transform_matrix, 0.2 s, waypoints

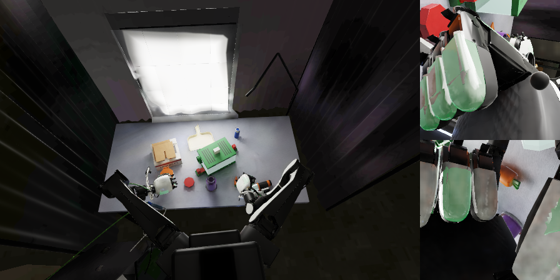R 269 -239 29, -1 -4 -100, -94 -35 2, 45, tips 47 106 71, 48 37 75, 23 73 8, 36 71 -7, 49 71 -22. L 322 240 64, 10 -18 -98, 19 -96 20, 33, tips 27 -102 76, 27 -42 79, 18 -73 13, 35 -70 1, 50 -70 -13. Camera -133 8 1280, 51 -2 -86, -9 -100 -2
right matrix: 0.352 -0.936 -0.007 0.269 -0.935 -0.351 -0.041 -0.239 0.036 0.021 -0.999 0.029; gripper: 0.045; thumb: 0.047 0.106 0.071; index: 0.048 0.037 0.075; middle: 0.023 0.073 0.008; ring: 0.036 0.071 -0.007; little: 0.049 0.071 -0.022
left matrix: 0.978 0.185 0.098 0.322 0.201 -0.963 -0.180 0.240 0.061 0.196 -0.979 0.064; gripper: 0.033; thumb: 0.027 -0.102 0.076; index: 0.027 -0.042 0.079; middle: 0.018 -0.073 0.013; ring: 0.035 -0.070 0.001; little: 0.050 -0.070 -0.013

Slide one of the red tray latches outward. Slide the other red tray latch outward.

right matrix: 0.353 -0.936 -0.014 0.273 -0.936 -0.352 -0.024 -0.229 0.017 0.022 -1.000 0.043; gripper: 0.052; index: 0.048 0.037 0.074
left matrix: 0.974 0.204 0.093 0.317 0.219 -0.958 -0.186 0.241 0.051 0.202 -0.978 0.075; gripper: 0.038; index: 0.027 -0.043 0.079
